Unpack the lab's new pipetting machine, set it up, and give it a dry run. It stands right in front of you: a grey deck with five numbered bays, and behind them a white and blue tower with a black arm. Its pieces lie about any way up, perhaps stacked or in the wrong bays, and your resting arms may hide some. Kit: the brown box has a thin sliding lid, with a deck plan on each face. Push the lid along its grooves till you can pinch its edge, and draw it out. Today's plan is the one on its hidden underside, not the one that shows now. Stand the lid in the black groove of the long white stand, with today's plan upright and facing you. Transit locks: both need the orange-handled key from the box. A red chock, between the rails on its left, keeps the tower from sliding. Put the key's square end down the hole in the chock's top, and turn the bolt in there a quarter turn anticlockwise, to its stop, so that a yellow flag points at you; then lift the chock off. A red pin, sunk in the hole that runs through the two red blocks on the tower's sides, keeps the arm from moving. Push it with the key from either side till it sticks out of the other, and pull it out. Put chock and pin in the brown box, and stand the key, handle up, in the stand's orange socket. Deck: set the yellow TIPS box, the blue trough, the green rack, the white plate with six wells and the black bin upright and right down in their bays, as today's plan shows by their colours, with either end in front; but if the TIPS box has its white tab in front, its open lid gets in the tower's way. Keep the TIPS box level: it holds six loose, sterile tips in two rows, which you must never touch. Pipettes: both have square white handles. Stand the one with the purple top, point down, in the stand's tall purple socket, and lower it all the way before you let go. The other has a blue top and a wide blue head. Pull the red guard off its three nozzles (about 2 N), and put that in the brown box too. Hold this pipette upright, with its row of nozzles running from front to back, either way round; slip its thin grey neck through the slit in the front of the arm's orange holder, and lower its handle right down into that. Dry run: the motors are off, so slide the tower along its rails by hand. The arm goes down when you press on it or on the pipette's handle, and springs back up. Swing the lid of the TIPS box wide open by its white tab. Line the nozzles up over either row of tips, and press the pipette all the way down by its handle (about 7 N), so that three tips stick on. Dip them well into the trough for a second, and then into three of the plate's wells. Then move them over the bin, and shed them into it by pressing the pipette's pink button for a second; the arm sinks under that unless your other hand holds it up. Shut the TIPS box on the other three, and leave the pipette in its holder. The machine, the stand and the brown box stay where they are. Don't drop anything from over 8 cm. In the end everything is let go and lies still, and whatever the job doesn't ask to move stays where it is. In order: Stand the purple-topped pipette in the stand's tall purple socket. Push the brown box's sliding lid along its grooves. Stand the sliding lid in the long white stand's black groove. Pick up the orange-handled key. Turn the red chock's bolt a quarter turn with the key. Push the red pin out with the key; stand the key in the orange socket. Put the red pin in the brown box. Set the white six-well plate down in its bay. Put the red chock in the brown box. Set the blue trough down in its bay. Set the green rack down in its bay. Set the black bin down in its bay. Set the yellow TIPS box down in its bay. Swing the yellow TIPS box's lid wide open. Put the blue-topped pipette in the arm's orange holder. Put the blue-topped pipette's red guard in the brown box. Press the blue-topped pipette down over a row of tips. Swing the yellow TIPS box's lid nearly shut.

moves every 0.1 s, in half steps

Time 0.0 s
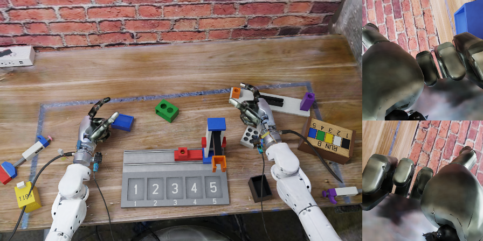C560 R547748415416482551458462418096e594723272 L446749402585481550463547580096e419724259

R532500474500492478460
R562500446497484458460
R591502432496482446482
R589502428496482444500
R585506428496480444500
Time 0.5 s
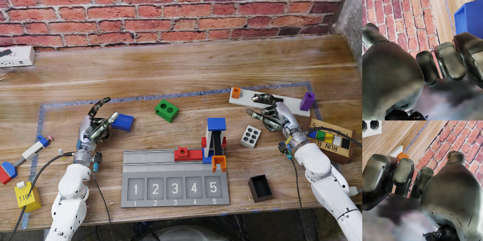C560 R562748402409516539458475413054e615710262 L446749402585481550463547580096e419724259

R583508428496480444500
R583512430496480444500
R581514427496480444500
R583518428496480446500
R581518425496480446500
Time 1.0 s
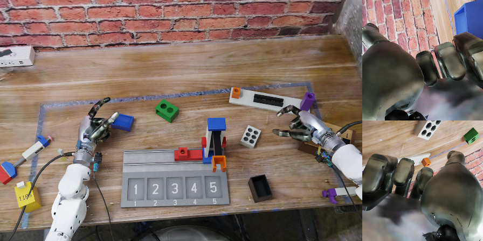C560 R582750385421557525465492407054e631687255 L446749402585481550463547580096e419724259

R579524425494480443500e526418466
R575528423494478443500e515448455
R577526423493482449500
R577528423493484449500
R575528425493484449500e502506436
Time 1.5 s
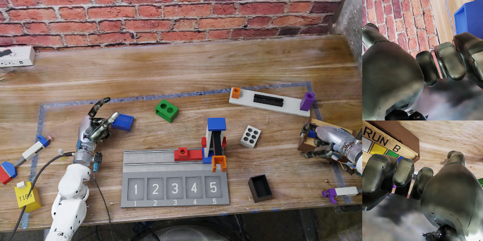C560 R600755370452587512480502402054e635675246 L446749402585481550463547580096e419724259

R575528425493484451500e498514436
R575524431497484454500
R573526433497482452500
R569534427495482452500
R569538425495482452500
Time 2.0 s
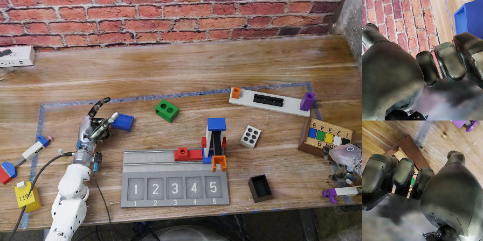C560 R622763352500600504500504400054e635675232 L446749402585481550463547580096e419724259

R570542423493484451500e495496450
R570542421493484451500e493496451
R538526450496490474500
R508512478
hold
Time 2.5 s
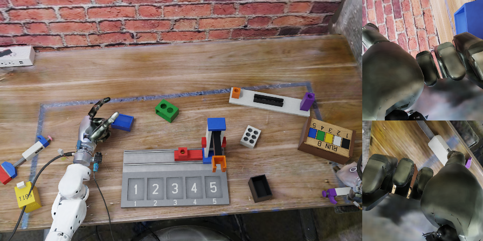C560 R633769340526597502510500400054e634674224 L446749402585481550463547580096e419724259

hold
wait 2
R492500493502504498500
R489498485506508496500
R489502485504506500500
R495504488
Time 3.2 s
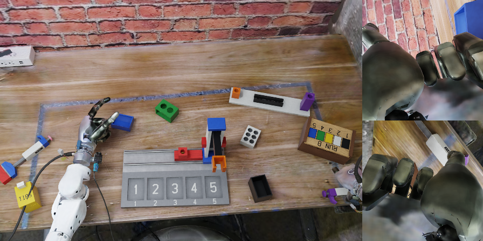C560 R631769339527596504507502400054e634674222 L446749402585481550463547580096e419724259

R500502496
hold
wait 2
R502512500
R504524500
R506536500500502498500
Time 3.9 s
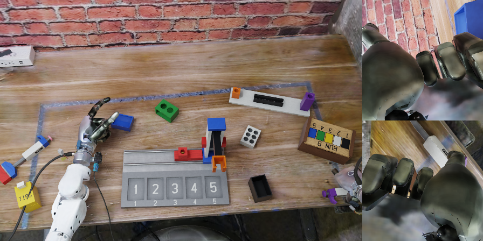C560 R631772339526596504506502400054e633675222 L446749402585481550463547580096e419724259

R506542500
R504542500
R506540502
R506524502
R502508502
